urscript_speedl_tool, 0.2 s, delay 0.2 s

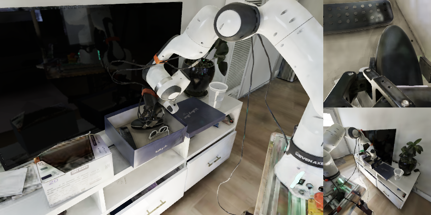R -68 659 910, -57 82 6, -22 -22 95, 67. Camera 918, 2 53 85, 100 -5 0

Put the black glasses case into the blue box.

speedl(in_tool([0.001, -0.005, 0.000, 0.03, 0.01, 0.02]), a=5)
rq_move(0)
